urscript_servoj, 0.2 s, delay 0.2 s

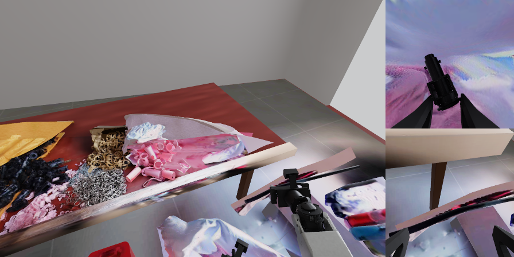R joints 6 -10 -2 106 0 -41 -1, 608 -303 -19, 86 -11 -49, -2 -98 18, 89. L joints 16 21 -69 -88 54 33 -38, 414 -103 -248, 48 -28 -83, -51 -86 0, 29. Torso joints -485. Base. Camera 153 58 628, 79 0 -61, 0 -100 0
servoj([0.0982, -0.1681, -0.0270, 1.8501, 0.0073, -0.7089, -0.0132]) # right
rq_move(3) # right
servoj([0.2737, 0.3655, -1.2053, -1.5411, 0.9506, 0.5758, -0.6662]) # left
rq_move(172) # left
set_torso([-0.485])
set_base([0.000, 0.000, 0.0000])

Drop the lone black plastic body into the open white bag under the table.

rq_move(1) # right
servoj([0.2751, 0.3535, -1.2107, -1.5035, 0.9442, 0.5607, -0.6494]) # left
rq_move(255) # left
set_base([0.000, 0.000, -0.0001])
